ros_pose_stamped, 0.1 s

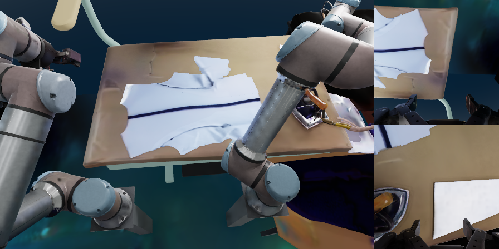R 602 -649 144, 0 0 -100, 97 -25 0, 78. L 370 370 432, 50 0 -87, -2 100 -1, 88. Camera -177 8 958, 49 -2 -87, -7 -100 -1
right_pose: {position: {x: 0.6022, y: -0.6485, z: 0.1439}, orientation: {x: -0.789, y: -0.614, z: -0.002, w: 0.001}}
right_gripper: {position: 0.0777}
left_pose: {position: {x: 0.3702, y: 0.3702, z: 0.4324}, orientation: {x: -0.010, y: 0.966, z: -0.001, w: 0.257}}
left_gripper: {position: 0.0876}

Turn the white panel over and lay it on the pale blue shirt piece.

right_pose: {position: {x: 0.5929, y: -0.6441, z: 0.0744}, orientation: {x: -0.790, y: -0.614, z: -0.002, w: 0.002}}
right_gripper: {position: 0.0772}
